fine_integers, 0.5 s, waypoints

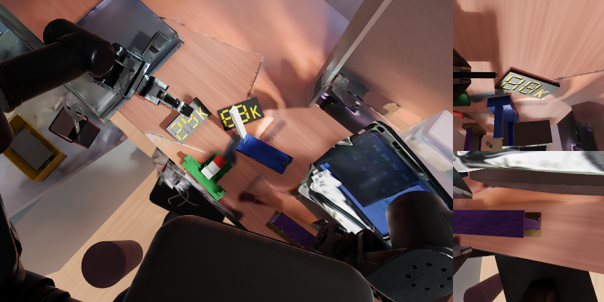R 163 -152 152, 6 17 -98, -95 31 0, 54. L 380 213 48, -9 -84 -54, -23 -51 83, 7. Camera 154 28 853, 19 6 -98, 31 -95 0
16334,-15202,15218,-17533,24248,1536,5372,37989,21259,4773,21205,-3034,429,715

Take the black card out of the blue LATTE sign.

16318,-15210,15198,-17516,24261,1539,5360,37783,21170,3515,21136,-3001,355,2248
